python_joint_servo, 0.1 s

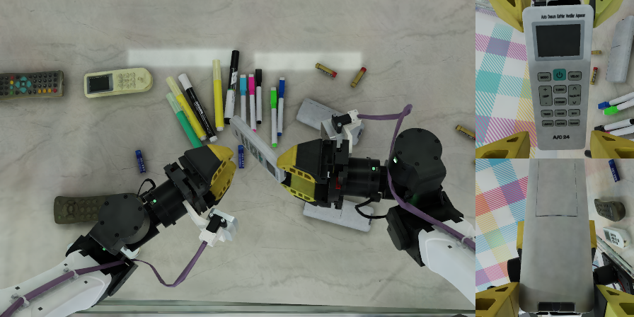R joints 18 87 29 39 -65 92, 268 -63 166, 12 98 -15, -33 -10 -94, 44. L joints -39 90 20 64 15 76, 285 24 153, 59 -80 -12, -30 -8 -95, 36. Camera 151 -1 847, 20 1 -98, 0 -100 -1
right.servo_j([0.310, 1.516, 0.511, 0.685, -1.132, 1.602])
right.gripper.move(0.044)
left.servo_j([-0.675, 1.573, 0.354, 1.110, 0.254, 1.318])
left.gripper.move(0.036)

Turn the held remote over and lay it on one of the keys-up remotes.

right.servo_j([0.310, 1.516, 0.511, 0.683, -1.132, 1.602])
right.gripper.move(0.034)
left.servo_j([-0.677, 1.563, 0.356, 1.092, 0.251, 1.325])
left.gripper.move(0.076)
